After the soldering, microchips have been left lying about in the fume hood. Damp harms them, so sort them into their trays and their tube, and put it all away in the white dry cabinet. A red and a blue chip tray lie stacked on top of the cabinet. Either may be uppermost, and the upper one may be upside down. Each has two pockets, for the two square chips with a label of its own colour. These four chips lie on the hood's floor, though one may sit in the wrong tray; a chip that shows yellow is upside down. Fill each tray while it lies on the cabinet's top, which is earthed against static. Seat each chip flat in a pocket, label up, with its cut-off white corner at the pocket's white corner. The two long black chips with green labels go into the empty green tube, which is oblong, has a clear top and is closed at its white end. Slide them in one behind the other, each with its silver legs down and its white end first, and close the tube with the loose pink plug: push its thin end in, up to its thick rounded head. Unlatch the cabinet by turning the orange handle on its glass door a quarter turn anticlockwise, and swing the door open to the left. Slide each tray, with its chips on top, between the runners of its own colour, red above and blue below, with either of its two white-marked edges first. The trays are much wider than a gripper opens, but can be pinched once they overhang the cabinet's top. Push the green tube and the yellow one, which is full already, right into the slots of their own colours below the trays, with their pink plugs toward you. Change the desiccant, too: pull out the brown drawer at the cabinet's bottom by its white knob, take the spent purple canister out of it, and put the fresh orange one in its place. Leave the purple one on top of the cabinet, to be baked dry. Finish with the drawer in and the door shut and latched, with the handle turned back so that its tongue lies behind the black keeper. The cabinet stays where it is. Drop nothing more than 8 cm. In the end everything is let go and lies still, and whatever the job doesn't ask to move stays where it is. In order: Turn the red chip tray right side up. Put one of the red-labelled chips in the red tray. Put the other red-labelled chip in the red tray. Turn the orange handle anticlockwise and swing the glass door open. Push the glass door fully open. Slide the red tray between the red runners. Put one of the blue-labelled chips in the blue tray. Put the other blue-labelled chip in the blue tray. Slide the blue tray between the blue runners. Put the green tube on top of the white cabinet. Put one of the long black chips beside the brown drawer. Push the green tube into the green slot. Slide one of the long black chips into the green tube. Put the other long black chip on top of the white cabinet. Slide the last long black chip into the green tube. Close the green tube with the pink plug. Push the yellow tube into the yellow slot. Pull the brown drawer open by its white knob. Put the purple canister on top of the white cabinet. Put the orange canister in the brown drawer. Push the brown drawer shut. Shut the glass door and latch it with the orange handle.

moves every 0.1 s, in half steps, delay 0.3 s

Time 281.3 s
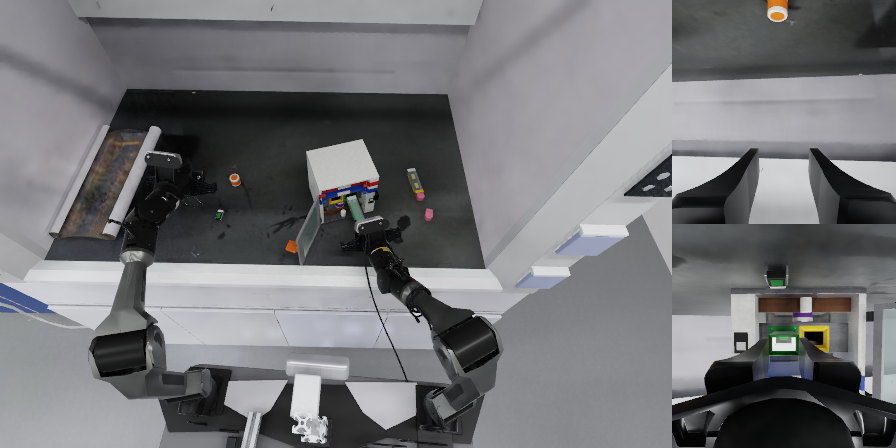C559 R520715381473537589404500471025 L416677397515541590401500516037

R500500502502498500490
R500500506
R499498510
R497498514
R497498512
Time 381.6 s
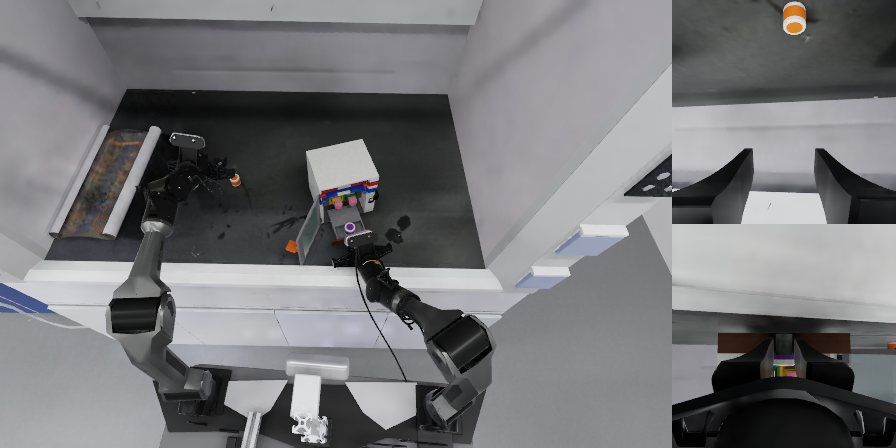C559 R515725373475549584404500471026 L423683410515553583402500518046

R500504498
R500494500
R502484500
R500460504500498500505
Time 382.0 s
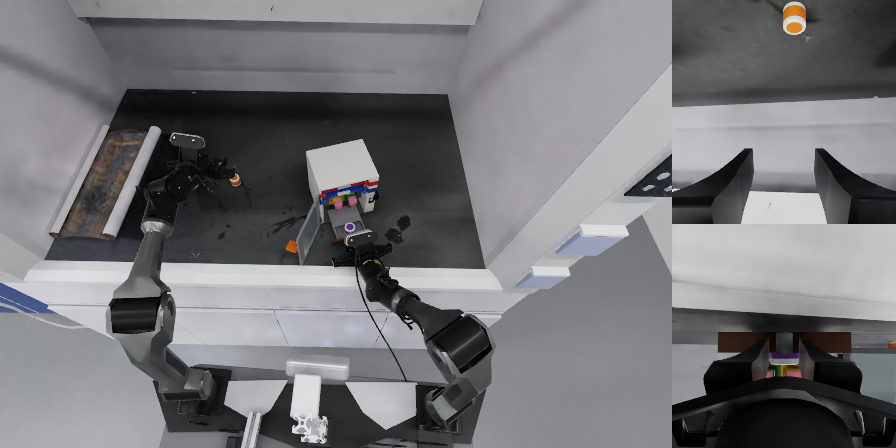C559 R515726373475549584404500472026 L423683410515553583402500518046

R500436506502498502505
R494414526506496504515
R489406545510494505513
R489424545508496505508
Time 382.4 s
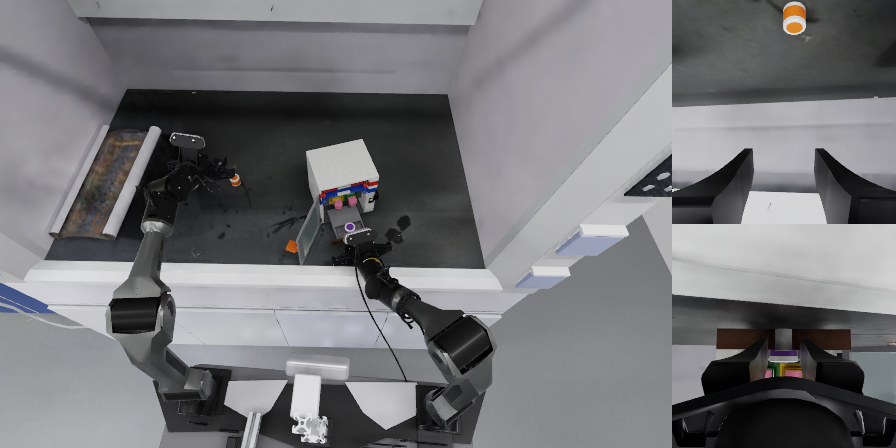C559 R514722374475550583404501471031 L423683410515553583402500518046

R488444537506498506500
R491474519
R492496505
R494504496496496502500
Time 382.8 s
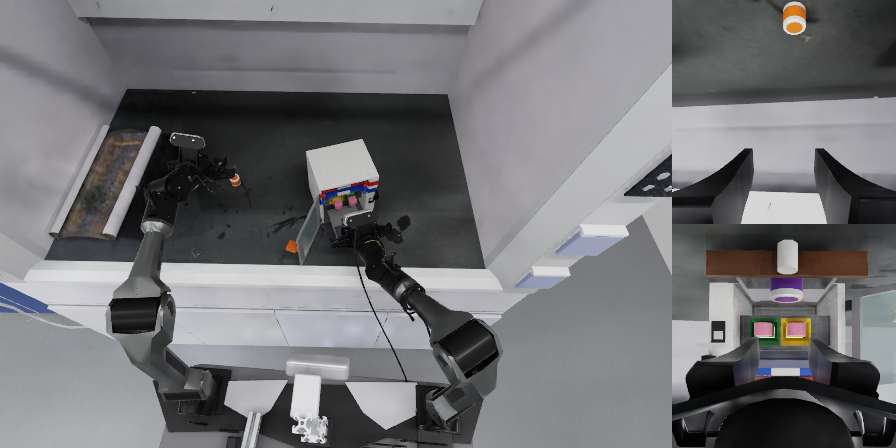C559 R513708382474542587404500471045 L423683410515553583402500518046

R494504496496496502500
R494502496496496502500
R494502494496496502500
R496500496
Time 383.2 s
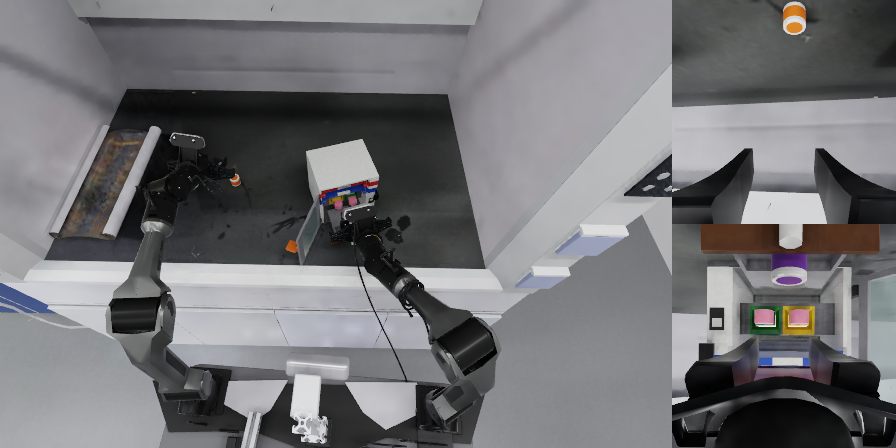C559 R513707383474542587404500471045 L423683410515553583402500518046

R496500498
R498498498
hold
hold
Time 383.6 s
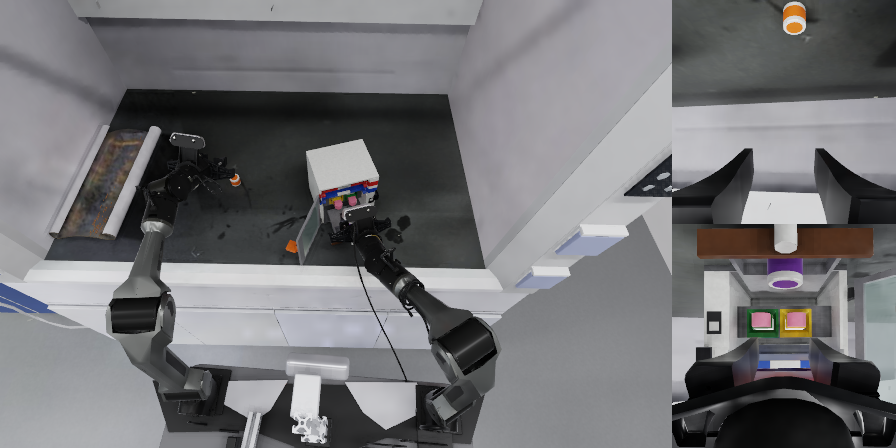C559 R512708383473543586405499470045 L423683410515553583402500518046

hold
R500504500
R502510500500500498500
R502530502498502498500
R504548502
R504544502
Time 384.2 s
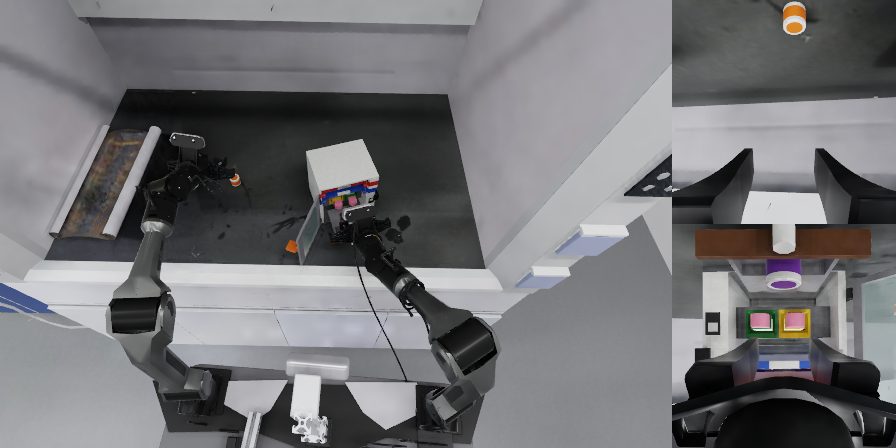C559 R512708383472543586405498470045 L423683410515553583402500518046

R506546500498504496500
R506540500
R506538500
R504532500500502496500
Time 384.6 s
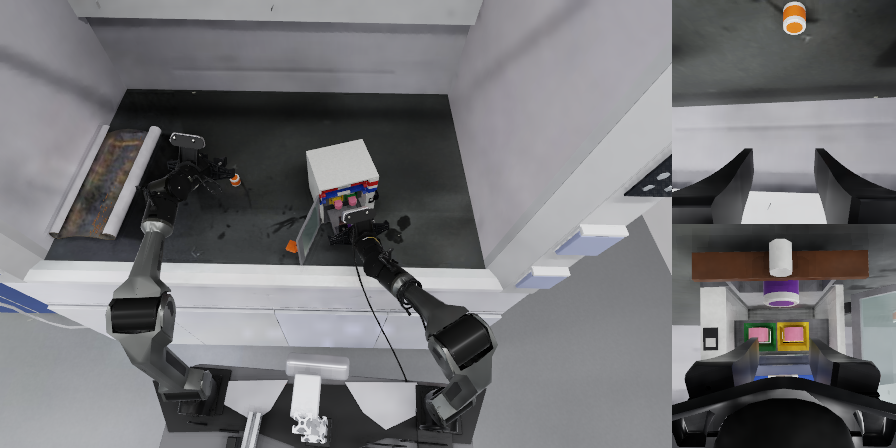C559 R511713383472545585405498470045 L423683410515553583402500518046

R502526500
R502524500
R504524500
R504524498
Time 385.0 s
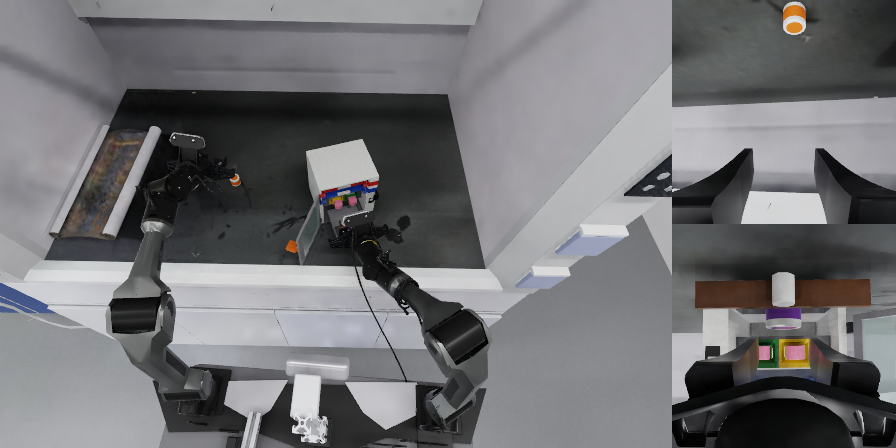C559 R512718383473547584405499470045 L423683410515553583402500518046

R504520498
R504518500
R504512500
R504506500
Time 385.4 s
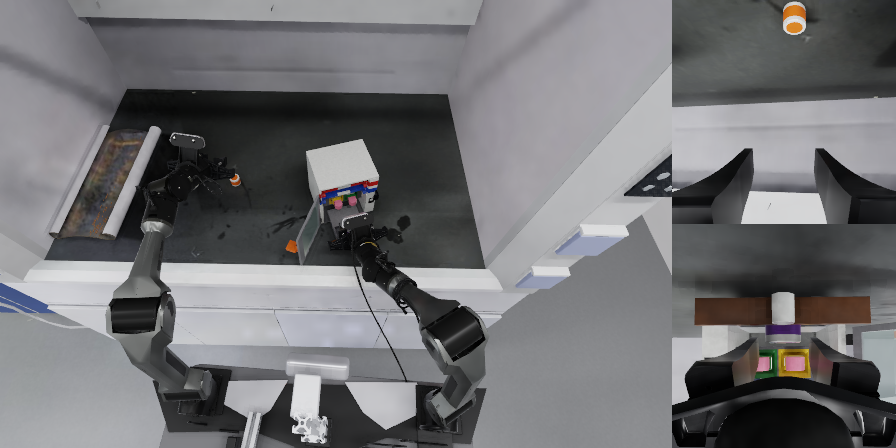C559 R512721383473548584405499470045 L423683410515553583402500518046

R504504500
R504502500
R504502502
R504502500
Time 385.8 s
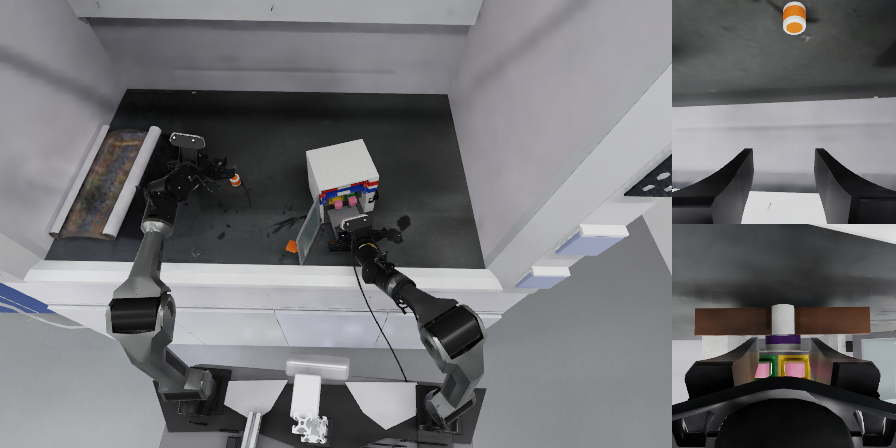C559 R512722383473548584405499470045 L423683410515553583402500518046

hold
hold
hold
hold
hold
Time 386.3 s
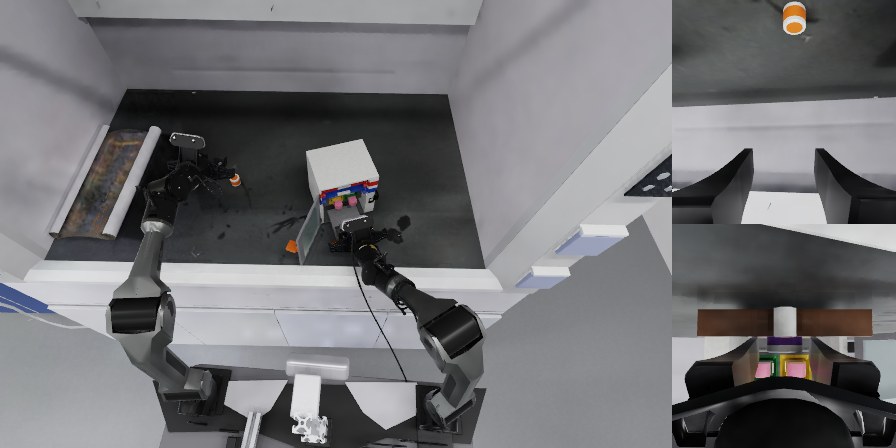C559 R512722382474547585404500471045 L423683410515553583402500518046

R500500500500500500460
R500500500498500500460
R500500500500500500470
R500500500500500500472
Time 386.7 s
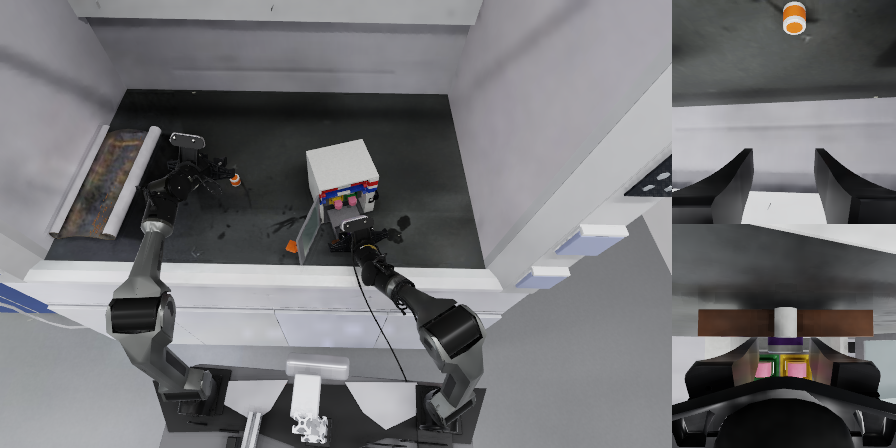C559 R512722383474546585404500471030 L423683410515553583402500518046

R500500500498500500472
R500500500500500500472
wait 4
R500494500
R500488500
R500462500500498504490
R500438498500496506490
R498400494503492512490
R499370492509488517490
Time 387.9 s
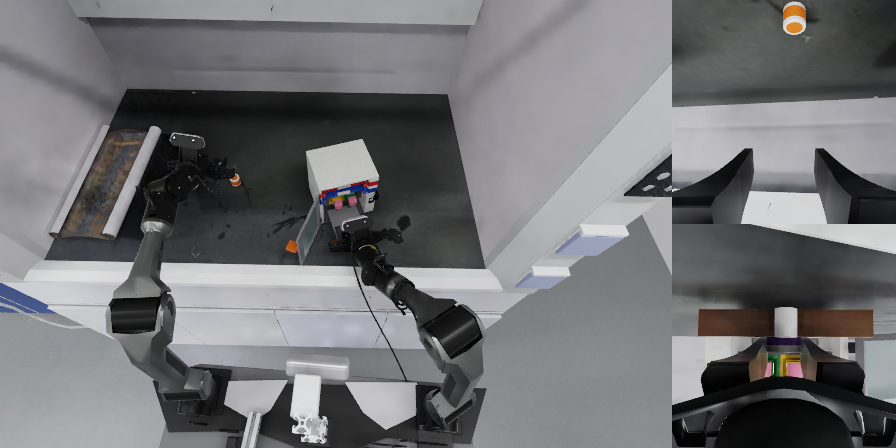C559 R512722382475547585404500471029 L423683410515553583402500518046

R497354490509482519490
R495350488507480520490
R494352496505476512490
R496356504504474506490
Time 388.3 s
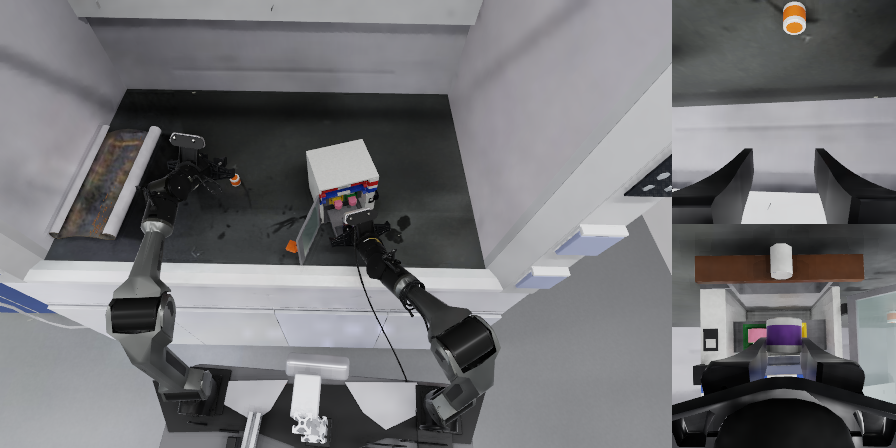C559 R512706381467543584406494465029 L423683410515553583402500518046

R506372526504476494490
R513386541503478486490
R516416559501484484490
R514452565499490484490
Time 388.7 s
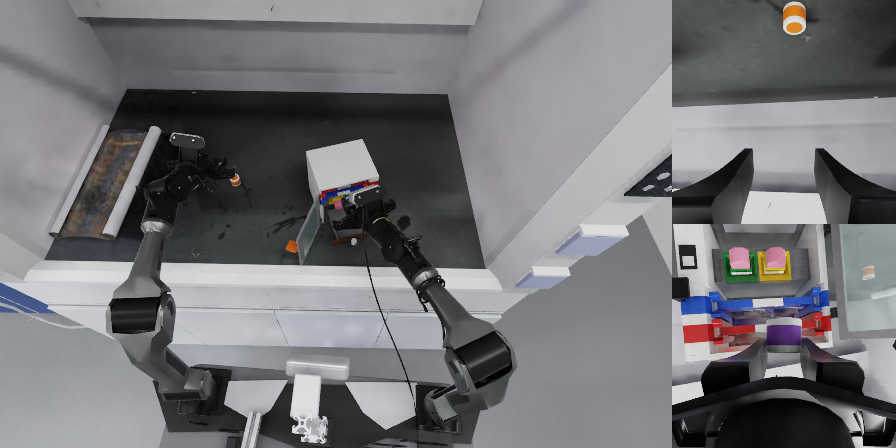C559 R511684384453539579412492452029 L423683410515553583402500518046

R512474553497494490490
R503486548496496496490
R499488544
R497488538496498504490
